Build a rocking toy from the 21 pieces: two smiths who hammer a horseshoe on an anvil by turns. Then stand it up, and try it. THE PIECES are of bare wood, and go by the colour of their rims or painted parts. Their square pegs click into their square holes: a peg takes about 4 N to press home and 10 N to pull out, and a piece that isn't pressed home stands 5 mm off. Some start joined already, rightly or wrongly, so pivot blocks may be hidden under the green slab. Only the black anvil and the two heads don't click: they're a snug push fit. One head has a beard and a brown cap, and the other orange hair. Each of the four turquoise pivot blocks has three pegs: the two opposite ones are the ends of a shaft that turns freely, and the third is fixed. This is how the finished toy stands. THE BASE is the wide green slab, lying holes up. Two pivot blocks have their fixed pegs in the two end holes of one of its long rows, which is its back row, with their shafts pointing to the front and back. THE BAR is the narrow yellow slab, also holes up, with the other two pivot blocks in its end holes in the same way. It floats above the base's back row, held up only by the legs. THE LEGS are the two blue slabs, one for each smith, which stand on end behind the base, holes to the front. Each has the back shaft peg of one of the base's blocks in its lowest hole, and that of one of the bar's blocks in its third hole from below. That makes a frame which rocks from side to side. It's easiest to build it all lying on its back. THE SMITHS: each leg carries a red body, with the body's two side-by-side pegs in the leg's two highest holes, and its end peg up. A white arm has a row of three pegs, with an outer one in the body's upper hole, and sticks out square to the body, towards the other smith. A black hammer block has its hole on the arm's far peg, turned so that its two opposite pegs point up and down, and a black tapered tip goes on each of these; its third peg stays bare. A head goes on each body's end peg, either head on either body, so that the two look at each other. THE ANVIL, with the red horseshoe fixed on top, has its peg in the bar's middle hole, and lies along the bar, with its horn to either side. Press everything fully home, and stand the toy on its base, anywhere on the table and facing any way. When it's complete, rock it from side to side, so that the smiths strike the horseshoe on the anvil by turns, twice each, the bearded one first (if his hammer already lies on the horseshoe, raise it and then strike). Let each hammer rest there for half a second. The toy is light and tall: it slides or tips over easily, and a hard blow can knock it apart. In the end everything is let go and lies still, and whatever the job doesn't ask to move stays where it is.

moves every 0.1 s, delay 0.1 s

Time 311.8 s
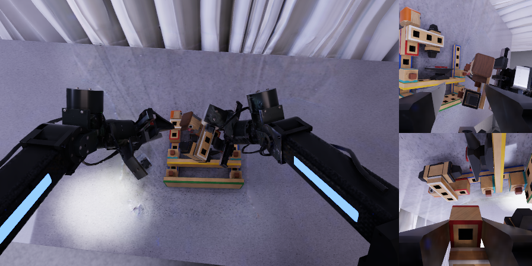C565 R499641313430567526468504405031 L474624305570560538562422509057

R518502507489510496490 L487502503489480498500
R518506505489511495490 L487502503489479498500
R517506505490511495490 L486502502489479498500
R515506506490511496490 L487502502489479498500
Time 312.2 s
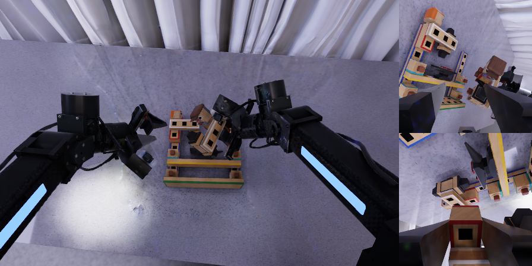C565 R506642316438574526456494410031 L470626306561565545555424535057

R514506506490511496490 L487503502489480498500
R514507505491512496490 L487504501489480498500
R513507505491512495490 L487505500489480498500
R513507505491512495490 L487505500489480498500
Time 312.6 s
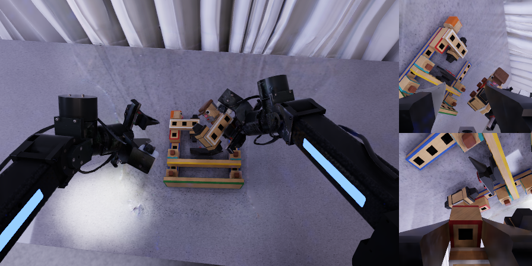C565 R511644318445580526443487419031 L465627307551571549543430557057

R512508505491511495490 L487505500489480498500
R512509504491512495490 L488505500489480498500
R511509504492512495490 L488504501489480498500
R511508504492512495490 L488504501489480498500
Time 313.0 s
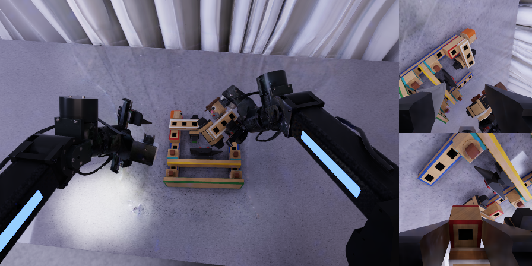C565 R515647320454585524431482430031 L461629308540577549526439575057

R511508504492512495490 L487506501489480498500
R511509504493512494490 L487507500489480498500
R511509503493513494490 L488507500489480498500
R510509503493513494490 L487506500489480498500
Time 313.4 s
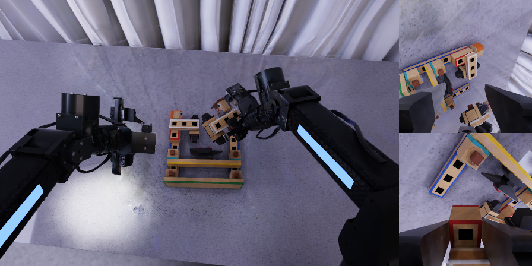C565 R519650321463590522420481443031 L457632308530583546506450587057

R509508503493513494490 L487506500489479499500
R508509502493512494490 L487507500490479499500
R508510501494512493490 L487508500490480498500
R507510501494513493490 L488507500489480498500
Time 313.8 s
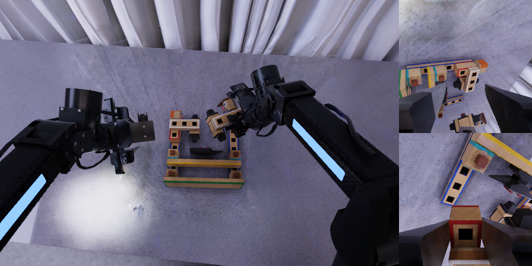C565 R522653322473594520411483458031 L453635309521589540483463591057

R507510501494513493490 L487507501489480498500
R506511502495513493490 L487508500490480498500
R505512501495513493490 L487509499490480499500
R503512501495513492490 L488509499489480499500
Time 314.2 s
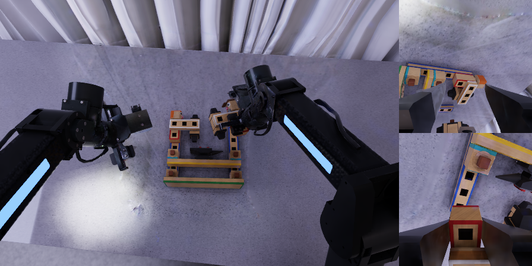C565 R524657323483597517404487474031 L448638309514594531461477589057

R502512501496513492490 L488509500489480499500
R500514500496513492490 L487510499489480499500
R499515500496514491490 L487510499490480499500
R499515500497511492490 L488509499491482499500
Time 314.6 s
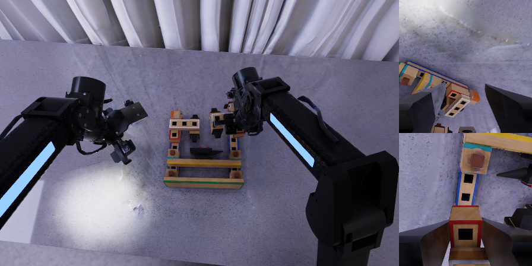C565 R522661323493599513401494490031 L444642310510598519440490580057

R500514499498508494490 L490507500493485499500
R502513500499506495490 L493506500494489499500
R502511501500505495490 L494504500496491500500
R502508501500503496490 L494504500496492500500
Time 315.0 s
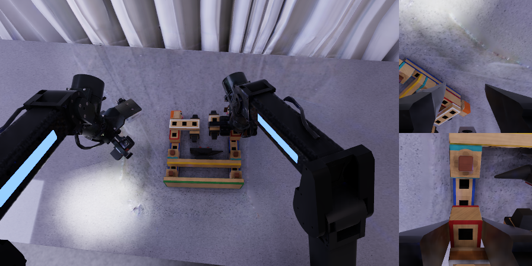C565 R522666322498599511400499498031 L441645310509599512429498570057

R503505501501501497490 L494505501496491500500
R504505502 L493506500495490500500
R504506501 L494506500495491500500
R504504501 L495504500497493501500
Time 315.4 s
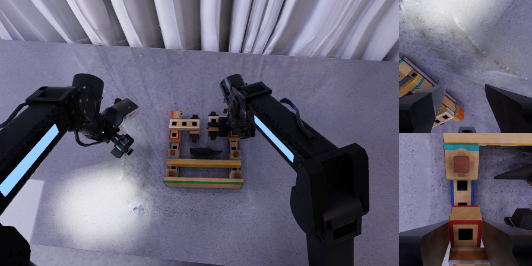C565 R521667323499599511400499499031 L439647310509599508423502563057

R505504500 L497502500499496501500
R505503500 L498500501
R504503500 L498500501
R505503500 L498500501
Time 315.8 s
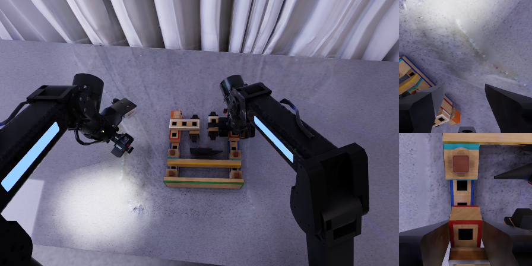C565 R521668323499599512400499499031 L438648310508599506420503560057

R505503500 L498500501
R503502500
R502501500
hold
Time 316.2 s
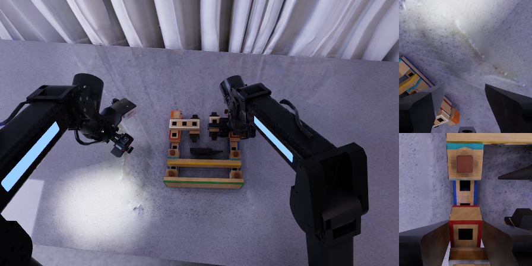C565 R522668323501599512400501499031 L438648310507600506420503559057

hold
hold
R500503500
R499506500500501501490
R499506501
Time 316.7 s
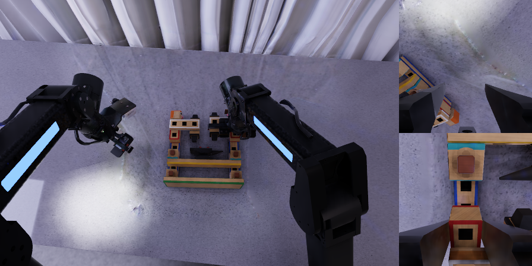C565 R522669323501599512400501499031 L438648310507600506420502559057

R499503501
R500501500
R500501500
hold
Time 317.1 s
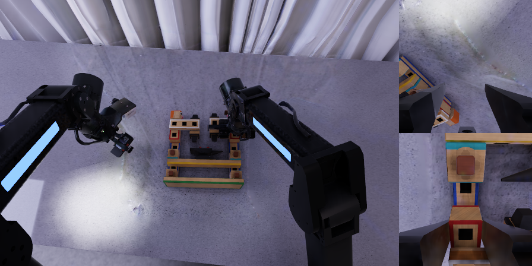C565 R522670323501599512400501499031 L438648310507600506420502559057

R499500501
hold
R499501500
hold
hold
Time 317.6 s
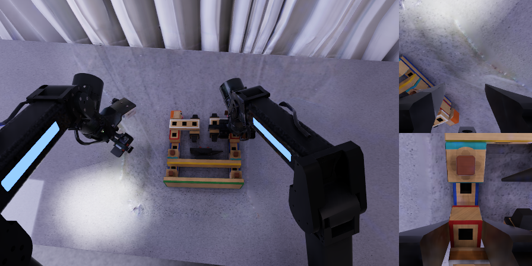C565 R522670323501599512400501500031 L438648310507600506420502559057

R499502500
R500502500
R500503499
R500503498499500500490
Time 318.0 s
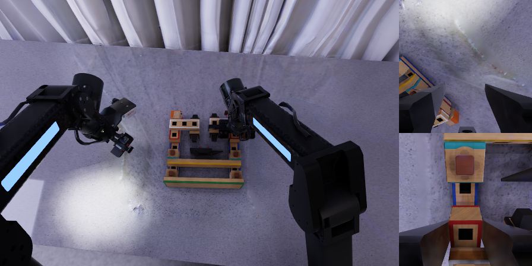C565 R522671323500599512400500500031 L438648310507600506420502559057

R500503499
hold
hold
hold
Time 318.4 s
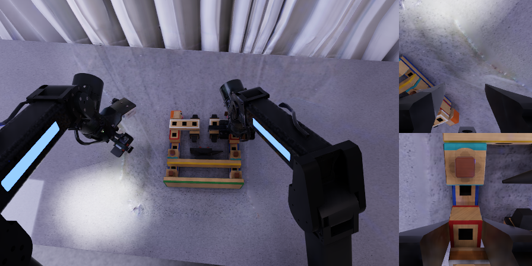C565 R522672323500599511400500500031 L438648310507600506420502559057

hold
R500501500
R500503501501500500490
R501509497499500500490
R501514493497499499490
R502515492496499499490
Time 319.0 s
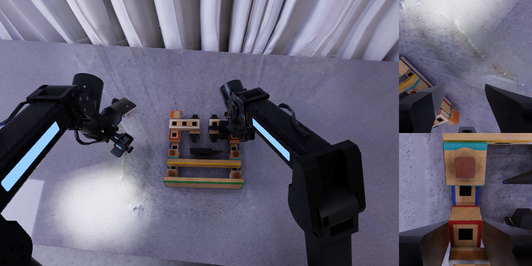C565 R522672323500599512400500500031 L438648310507600506420502559057

R502517489495499499490
R503519487494500499490
R504519485493500498490
R504519484492500498490
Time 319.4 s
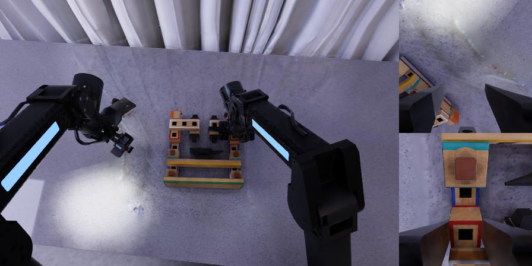C565 R522673323500599512400500500031 L438648310507600506420502559057

R504521483492500498490
R504523481491500498490
R505524480491500498490
R505523480491500498490
R504523481491500498490
R504522482491500499490
R504523481491500498490
R504523480491500498490
R504523481491500498490
R504523481491500498490
R504523481491500498490
R502511490496500499490
